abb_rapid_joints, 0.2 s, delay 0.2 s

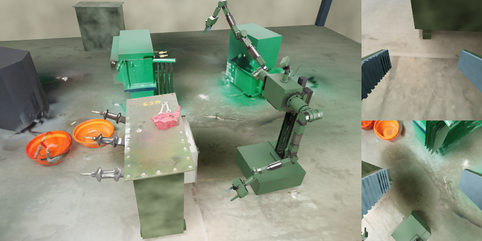R joints 53 66 -66 12 119 117 -4, 490 -790 449, 31 -30 -90, -71 -70 -1, 86. L joints -87 -91 96 -71 19 19 -18, 641 404 -550, 76 1 -65, -2 -100 -4, 86. Torso joints 565. Base. Head -43 36. Camera 1374 1600 1218, -20 -78 -59, -97 25 0
T_ROB_R: MoveAbsJ [52.9,65.6,-65.9,11.6,119.5,117.1,-3.9], vmax, fine, tool0;
T_ROB_R: g_MoveTo 86.0;
T_ROB_L: MoveAbsJ [-86.6,-91.4,96.1,-70.6,18.9,19.4,-18.2], vmax, fine, tool0;
T_ROB_L: g_MoveTo 86.0;
Set_torso [565.1];
Set_base [0.0,0.0,0.0];
Set_head [-43.0,35.5];

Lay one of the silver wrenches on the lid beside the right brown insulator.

Set_base [19.4,-4.3,1.6];
